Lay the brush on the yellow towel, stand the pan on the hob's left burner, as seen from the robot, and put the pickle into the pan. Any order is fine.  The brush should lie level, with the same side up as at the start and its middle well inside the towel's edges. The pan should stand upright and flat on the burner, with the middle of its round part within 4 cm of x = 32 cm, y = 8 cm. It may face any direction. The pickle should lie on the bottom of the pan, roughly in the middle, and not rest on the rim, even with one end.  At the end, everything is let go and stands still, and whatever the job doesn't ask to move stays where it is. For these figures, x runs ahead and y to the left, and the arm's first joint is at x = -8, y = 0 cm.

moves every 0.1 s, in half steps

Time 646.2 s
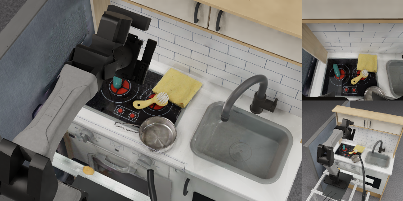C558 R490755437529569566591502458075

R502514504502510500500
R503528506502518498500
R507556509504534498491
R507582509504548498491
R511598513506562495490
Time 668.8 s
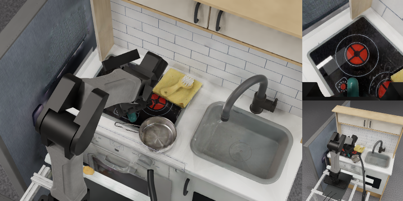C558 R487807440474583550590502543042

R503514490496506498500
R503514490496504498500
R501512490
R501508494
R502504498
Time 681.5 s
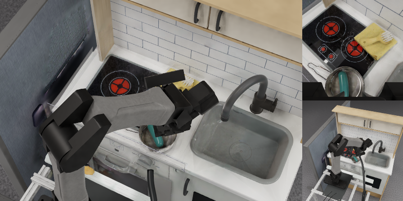C558 R513796419483580557596501527035

R548516517515492507500
R532508515513492505500
R517502512508494503500
R511496509508496501500
R509496507506498501500
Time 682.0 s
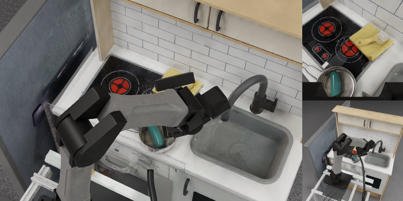C558 R517798421480578560596502529035

R509496505506498501500
R511496505
R511498505
R506500503
hold
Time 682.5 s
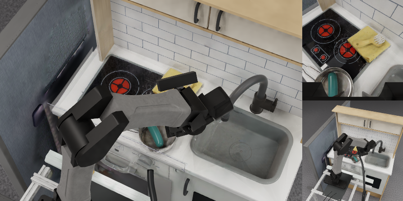C558 R518797421480576562596501530035

R496502498
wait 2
R496514504
R495526513
R495526513
R497530510
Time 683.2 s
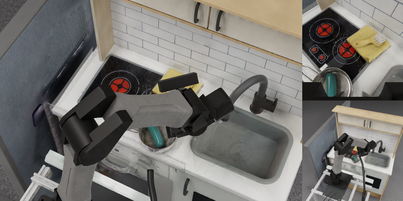C558 R519799422480576562596501530035

R493532509
R491534507
R490534505
R490530505
R491528507
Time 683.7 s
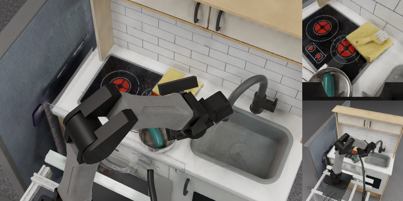C558 R519803422480576562596501530035

R491528507
R490524505
R490518505
R490514503
R490512503
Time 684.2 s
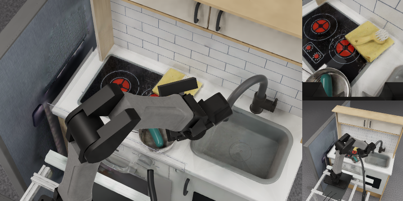C558 R519805423480576562596501530035

R488512503
R488512501
R490510501
R496506500
hold
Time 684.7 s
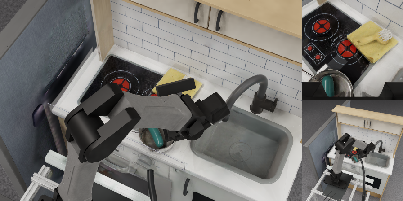C558 R517806424479575562596502529035

hold
hold
hold
hold
R500500498498500500465
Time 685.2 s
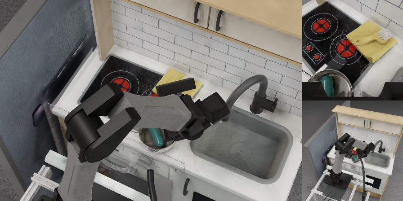C558 R518806423480576562596502529028

R500500498498500500465
R500500498498500500478
hold
hold
hold
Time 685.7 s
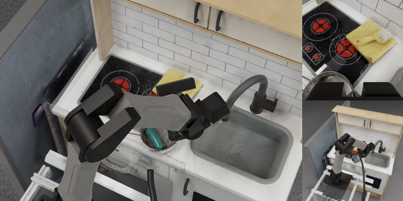C558 R518806424480576562596501529004

R496476502
R495454509
R487440526498504502496
R480430538500508500497
R463436566504516498497
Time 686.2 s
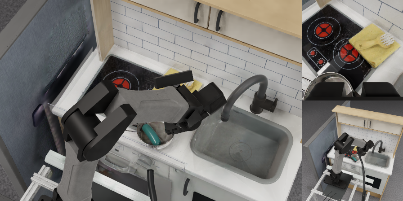C558 R514803427478578559596505529003

R453442591508522495497
R443456610510530495497
R439472615510536495497
R445482608510540497497
R456480603512540495497
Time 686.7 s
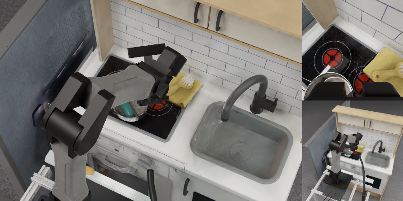C558 R498801445485580558598505518003

R473476593514538495497
R481480584514534495497
R489488568512528497497
R494492557510524497497
R505486544512516497497
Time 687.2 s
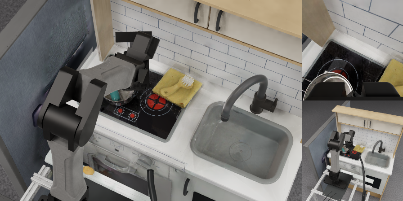C558 R491802455496581559600502504003

R512476535514512497497
R515472531514506497497
R513472529514504497497
R511474527514502499497
R511474527514502499497
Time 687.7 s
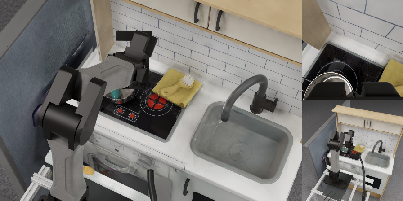C558 R492802457499580560600502500003

R509474525512500499497
R506478519510500499497
R503486512506498499497
R498494502
R496498498
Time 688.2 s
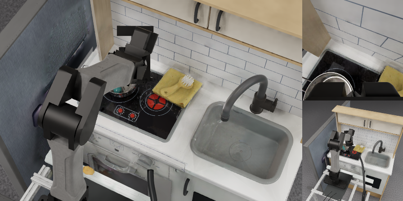C558 R493800460500577564600500499003

R496500498
hold
hold
hold
hold
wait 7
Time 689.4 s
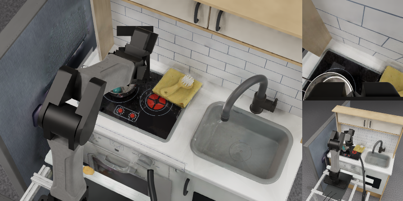C558 R492800460499577564600501500003

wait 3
R502508500
R502518502
R500518502
R500526502
R500532502
R500538500
R498546496
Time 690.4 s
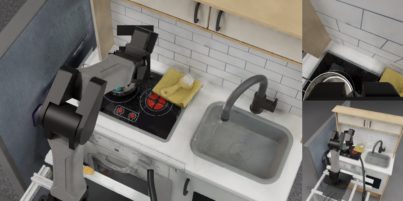C558 R493800461500576565600500500003

R497550492
R497550490
R497542492
R497534492
R497530492
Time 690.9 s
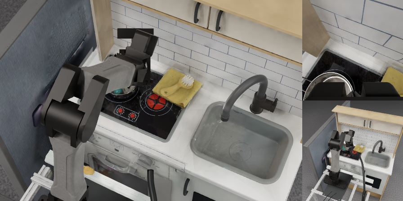C558 R493803461500576565600500500003

R497530492
R495530490
R495530490
R497528490
R499518494
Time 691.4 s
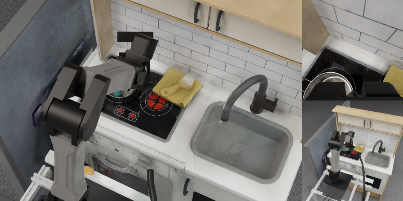C558 R492805460499577564600501500003

R500508498
R500508496
R500508496
R500506496
R500506496
